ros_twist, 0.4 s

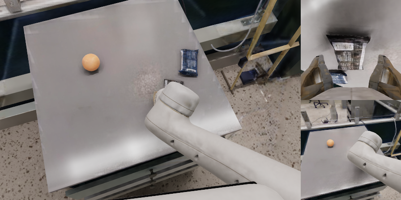R 466 -97 26, 48 -13 -86, 26 97 0, 92. Camera 154 4 740, 40 -4 -91, -12 -99 -1

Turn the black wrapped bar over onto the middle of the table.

twist: {linear: {x: 0.011, y: -0.003, z: -0.015}, angular: {x: 0.00, y: 0.00, z: 0.00}}
gripper: {position: 0.092}
